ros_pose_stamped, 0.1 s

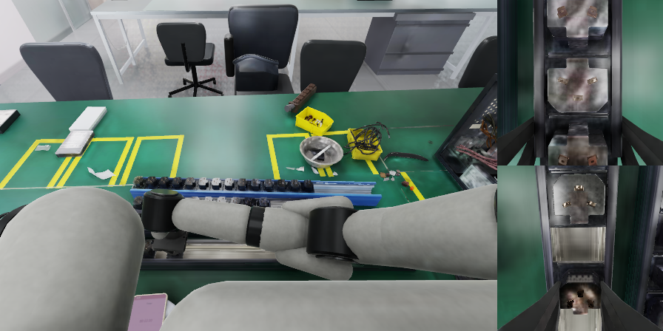R 350 247 80, 0 18 -98, 100 -1 0, 32. L 350 479 48, -1 -43 -90, -100 1 1, 62. Base. Camera 62 60 670, 70 0 -72, 0 -100 0
right_pose: {position: {x: 0.3503, y: 0.2469, z: 0.0797}, orientation: {x: -0.709, y: -0.700, z: -0.061, w: 0.064}}
right_gripper: {position: 0.0318}
left_pose: {position: {x: 0.3498, y: 0.4789, z: 0.0483}, orientation: {x: 0.689, y: -0.691, z: 0.153, w: 0.160}}
left_gripper: {position: 0.0617}
base: {forward: 0.0000, left: 0.0000, turn_left: 0.000}

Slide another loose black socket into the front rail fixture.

right_pose: {position: {x: 0.3498, y: 0.2578, z: 0.0801}, orientation: {x: -0.708, y: -0.700, z: -0.062, w: 0.064}}
right_gripper: {position: 0.0282}
left_pose: {position: {x: 0.3517, y: 0.4779, z: 0.0501}, orientation: {x: 0.688, y: -0.691, z: 0.157, w: 0.159}}
left_gripper: {position: 0.0213}
base: {forward: -0.0001, left: -0.0002, turn_left: -0.001}
